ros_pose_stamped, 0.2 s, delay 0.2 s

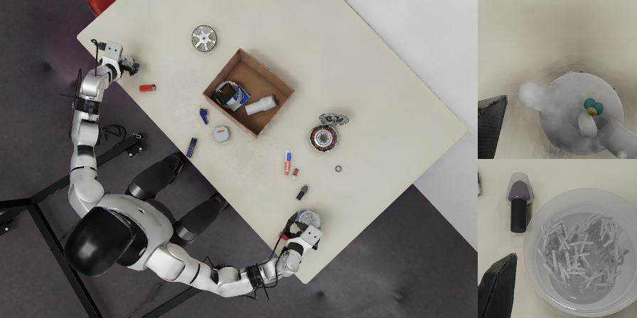R 305 -416 64, 80 4 -60, 3 -100 -2, 82. L 373 382 47, 59 17 -79, 30 -96 1, 82. Camera 295 -150 1186, 4 3 -100, 60 -80 0
right_pose: {position: {x: 0.3055, y: -0.4162, z: 0.0639}, orientation: {x: -0.894, y: -0.010, z: -0.448, w: 0.016}}
right_gripper: {position: 0.0824}
left_pose: {position: {x: 0.3732, y: 0.3825, z: 0.0467}, orientation: {x: -0.934, y: -0.144, z: -0.325, w: 0.042}}
left_gripper: {position: 0.0821}

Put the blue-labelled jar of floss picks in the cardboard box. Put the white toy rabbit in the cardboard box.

right_pose: {position: {x: 0.3094, y: -0.4188, z: 0.0493}, orientation: {x: -0.898, y: -0.008, z: -0.440, w: 0.011}}
left_pose: {position: {x: 0.3735, y: 0.3808, z: 0.0429}, orientation: {x: -0.936, y: -0.139, z: -0.321, w: 0.045}}
left_gripper: {position: 0.0824}
